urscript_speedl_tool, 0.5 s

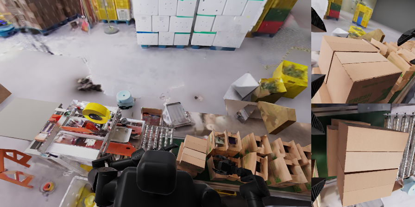R 443 1071 301, -37 80 47, 30 -38 88, 74. L 176 1075 397, 88 34 34, -16 87 -48, 74. Camera 1472, 1 78 63, 100 -1 0

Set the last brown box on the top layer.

speedl(in_tool([-0.001, 0.007, -0.023, 0.00, 0.01, 0.01]), a=5) # right
rq_move(0) # right
speedl(in_tool([0.002, -0.019, -0.015, -0.01, 0.01, 0.00]), a=5) # left
rq_move(0) # left
